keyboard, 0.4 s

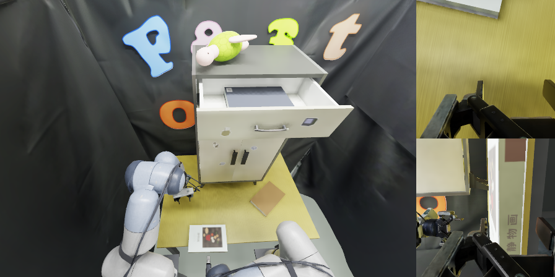R 14 1282 127, -1 6 100, -1 100 -6, 64. L -163 1172 451, 9 93 -36, -97 0 -26, 74. Camera 1309, 1 73 68, 100 -1 0

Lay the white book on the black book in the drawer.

R> a1 r1 w26 L> x1
